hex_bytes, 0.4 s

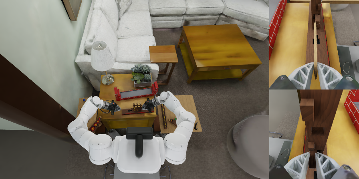R 67 1319 535, -70 71 -7, -9 1 100, 13. L -162 1317 524, 70 71 6, 9 0 -100, 5. Camera 1389, -1 87 50, 100 1 0

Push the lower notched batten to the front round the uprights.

8067F680B8077FC7FFFFF8117F4810800800800FB6
